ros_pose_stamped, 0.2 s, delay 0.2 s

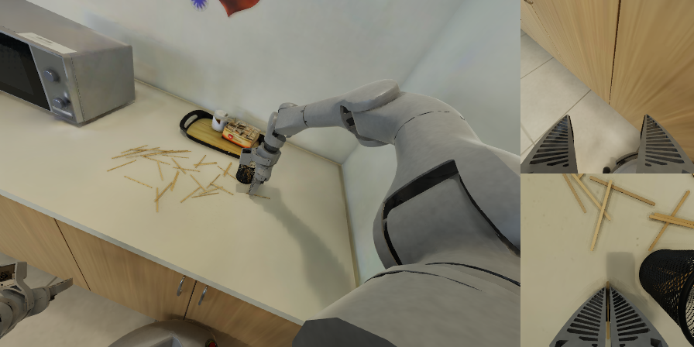R 533 -455 14, 0 -1 -100, 88 -48 0, 3. L 455 224 -176, 53 -2 -85, -2 -100 1, 119. Base. Head -33 45. Camera 60 -10 640, 57 -54 -62, -45 -84 32
right_pose: {position: {x: 0.5328, y: -0.4548, z: 0.0138}, orientation: {x: 0.860, y: 0.511, z: -0.001, w: 0.003}}
right_gripper: {position: 0.0030}
left_pose: {position: {x: 0.4546, y: 0.2241, z: -0.1763}, orientation: {x: 0.962, y: -0.008, z: 0.274, w: 0.010}}
left_gripper: {position: 0.1188}
base: {forward: 0.0000, left: 0.0000, turn_left: 0.000}
head: {pan: -0.583, tilt: 0.792}

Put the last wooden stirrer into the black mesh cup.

right_pose: {position: {x: 0.5330, y: -0.4533, z: 0.0144}, orientation: {x: 0.860, y: 0.511, z: -0.001, w: 0.003}}
right_gripper: {position: 0.0016}
left_pose: {position: {x: 0.4545, y: 0.2242, z: -0.1766}, orientation: {x: 0.962, y: -0.008, z: 0.274, w: 0.009}}
head: {pan: -0.583, tilt: 0.791}
